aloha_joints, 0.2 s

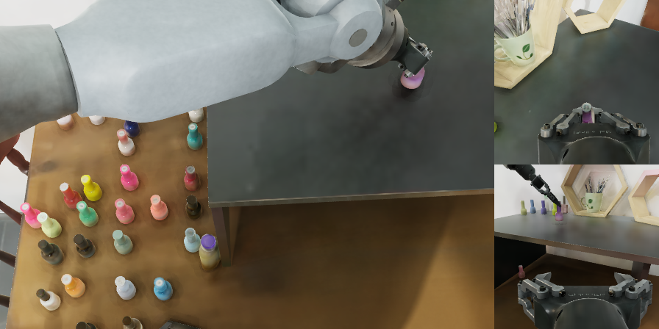R joints -105 67 100 115 30 -26 -72, 297 -469 299, 89 36 -28, 38 -93 1, 102. L joints -48 -87 82 -73 -129 36 -11, 570 -276 376, 38 -58 -72, -83 -55 1, 16. Camera 92 -15 986, 46 -2 -89, -5 -100 0
[-0.829, -1.526, 1.430, -1.281, -2.257, 0.625, -0.190, 0.15, -1.839, 1.167, 1.740, 2.007, 0.523, -0.454, -1.265, 1.00]

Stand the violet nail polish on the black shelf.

[-0.830, -1.533, 1.451, -1.283, -2.263, 0.603, -0.189, 0.00, -1.839, 1.167, 1.740, 2.007, 0.523, -0.454, -1.265, 1.00]
